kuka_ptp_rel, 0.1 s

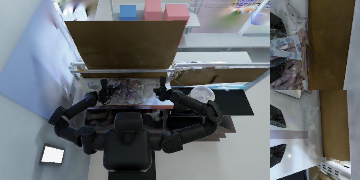R joints -121 -75 118 -132 -140 18 -64, 470 -252 72, 60 -4 -80, -8 -100 -1, 39. L joints -51 64 -57 -125 107 21 49, 534 138 33, 76 -29 -58, -18 -96 23, 49. Camera -134 -42 1161, 48 0 -88, 0 -100 0

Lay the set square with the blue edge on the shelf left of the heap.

R: GRIP(39.8)
L: PTP_REL {A1 -0.13, A2 0.10, A3 0.15, A4 -0.04, A5 0.07, A6 0.05, A7 -0.03}
L: GRIP(42.1)
